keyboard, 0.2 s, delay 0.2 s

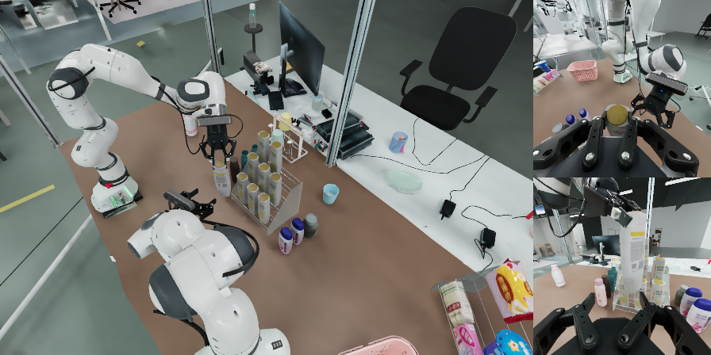R -236 975 750, 52 23 82, 84 0 -54, 88. L -170 837 781, 9 59 -80, -99 0 -11, 40. Camera 1262, 0 76 65, 100 0 0

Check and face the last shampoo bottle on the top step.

L> d24 r9 s10 q6 x39
